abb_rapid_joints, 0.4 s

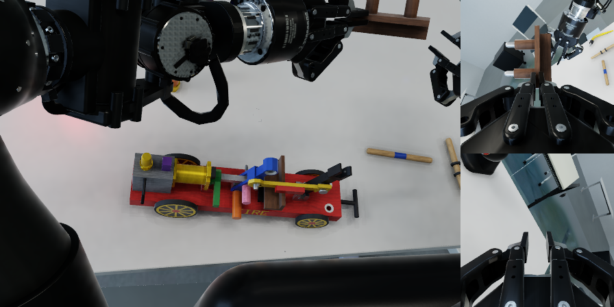R joints 92 -58 -37 109 60 -12 34, 480 -297 245, 88 9 -47, 45 -47 76, 26. L joints -133 28 46 -106 -75 -25 -7, 383 -59 423, 36 -88 -31, -67 -1 -75, 7. Camera 3 197 883, 41 -18 -89, -9 -98 16
T_ROB_R: MoveAbsJ [91.7,-58.2,-37.2,109.3,59.7,-12.1,34.1], vmax, fine, tool0;
T_ROB_R: g_MoveTo 25.7;
T_ROB_L: MoveAbsJ [-133.3,27.6,45.5,-106.0,-74.6,-25.2,-6.6], vmax, fine, tool0;
T_ROB_L: g_MoveTo 6.8;

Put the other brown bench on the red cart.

T_ROB_R: MoveAbsJ [87.8,-59.9,-33.4,108.7,57.5,-13.3,33.2], vmax, fine, tool0;
T_ROB_R: g_MoveTo 26.7;
T_ROB_L: MoveAbsJ [-124.3,24.3,35.6,-119.5,-92.4,-28.6,-22.0], vmax, fine, tool0;
T_ROB_L: g_MoveTo 0.0;
